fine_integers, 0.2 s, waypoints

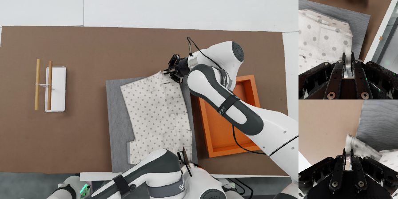R 636 -95 106, 2 55 -83, -98 -16 -13, 12. L 224 -148 174, -3 0 -100, -95 -30 3, 12. Camera 433 -1 884, 9 -1 -100, 1 -100 1
63649,-9472,10572,-20372,16661,4796,1178,22434,-14803,17359,25169,-18442,-321,1198

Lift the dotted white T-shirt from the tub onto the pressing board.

63662,-9469,10579,-20368,16659,4791,3,22085,-11631,14572,25379,-18433,-9,36
